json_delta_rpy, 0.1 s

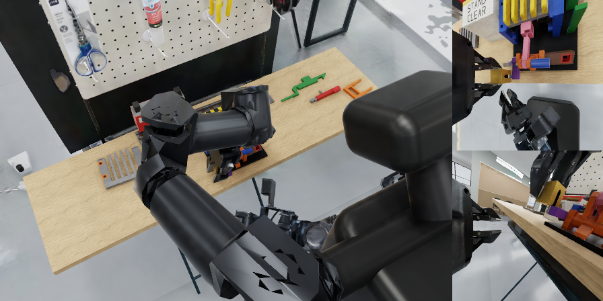R 356 158 62, 66 71 -26, 8 -41 -91, 22. L 430 111 161, 0 26 -97, -100 0 0, 30. Camera -75 335 1080, 50 -26 -83, -45 -89 0

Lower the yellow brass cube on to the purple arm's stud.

{"right": {"grip": 0.21}, "left": {"position": {"x": 0.1, "y": -0.3, "z": -1.5}, "grip": 0.00}}
